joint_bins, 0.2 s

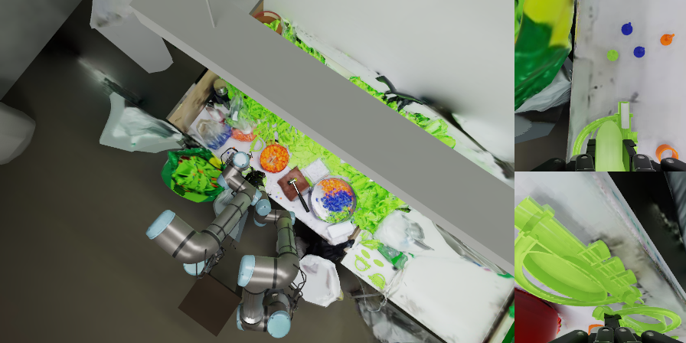R joints 120 -43 104 -197 -74 -14, 554 305 21, 47 58 -67, -78 63 0, 0. L joints 87 -69 113 -134 -90 85, 539 355 35, -1 0 -100, 100 4 -1, 29. Camera 454 199 1499, 7 5 -100, 57 -82 0

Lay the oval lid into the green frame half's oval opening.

128 128 128 128 128 128 0 127 129 130 125 128 126 54
